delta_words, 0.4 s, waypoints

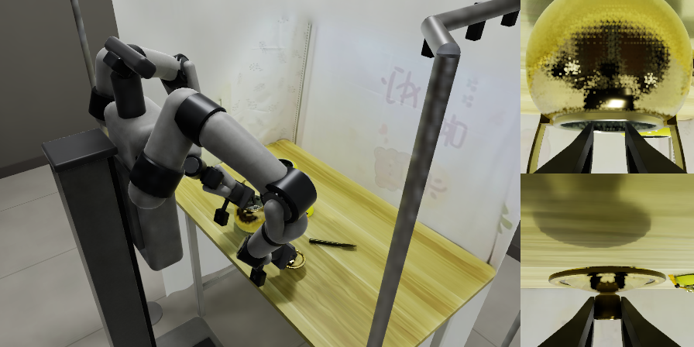R 90 885 882, 57 67 47, -64 0 77, 18. L -32 845 1079, 46 74 48, -73 1 69, 23. Camera 945, 0 56 83, 100 0 0

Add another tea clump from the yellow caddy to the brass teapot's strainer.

R right 0 close 18 L left 12 up 73 near 31 tipnear 8 ccw 14 tipleft 6 open 1
